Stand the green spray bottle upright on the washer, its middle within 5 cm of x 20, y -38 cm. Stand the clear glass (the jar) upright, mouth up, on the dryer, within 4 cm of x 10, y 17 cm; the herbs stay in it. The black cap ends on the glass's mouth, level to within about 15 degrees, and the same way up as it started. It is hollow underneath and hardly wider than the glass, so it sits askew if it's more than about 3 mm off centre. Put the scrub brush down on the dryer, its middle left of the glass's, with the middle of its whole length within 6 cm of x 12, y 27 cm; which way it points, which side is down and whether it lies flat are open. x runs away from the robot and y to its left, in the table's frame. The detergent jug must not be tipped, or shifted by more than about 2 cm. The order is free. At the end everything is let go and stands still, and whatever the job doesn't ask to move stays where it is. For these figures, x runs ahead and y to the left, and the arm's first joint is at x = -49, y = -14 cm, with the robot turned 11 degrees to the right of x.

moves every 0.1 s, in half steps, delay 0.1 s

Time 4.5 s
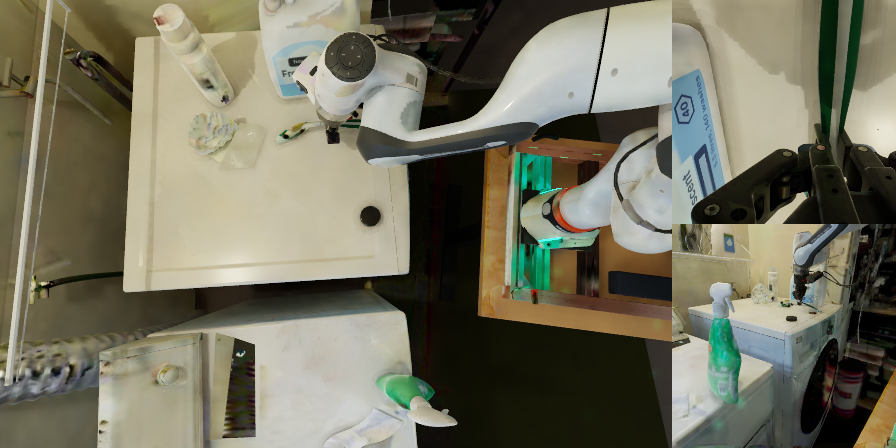C580 R494682346490597521505521402011e612582304

R506460495
R513420500
R518384506
R529352502
R534336498
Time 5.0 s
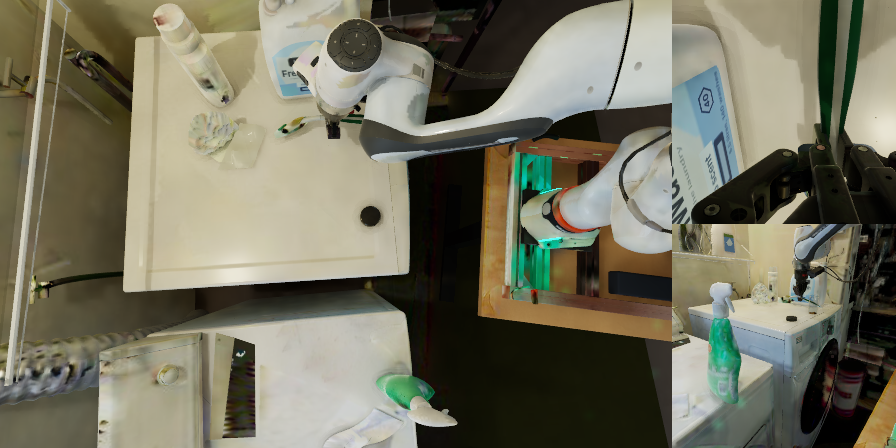C580 R495671347489597522502522403011e616580303

R537352470
R538376443495494496490
R532412394495492496490
R526438355496492495490
R521472326496494495490
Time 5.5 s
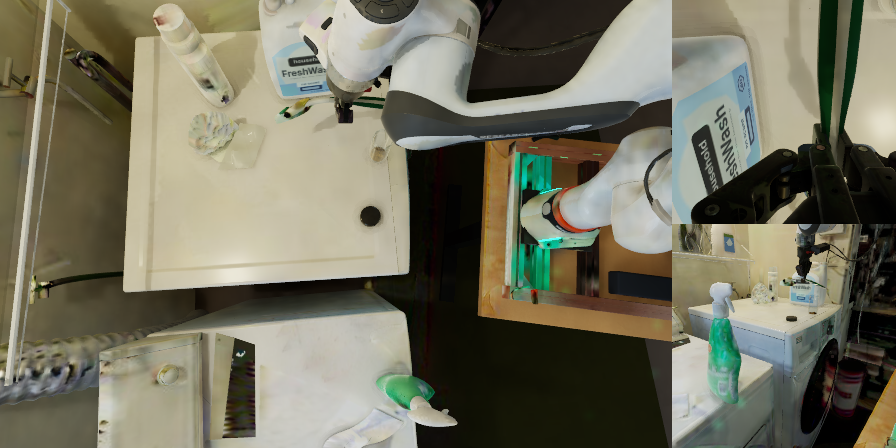C580 R501648337489597522503522403011e626575299

R522496314498496496490
R517528320
R514550331
R507568340
R497578348
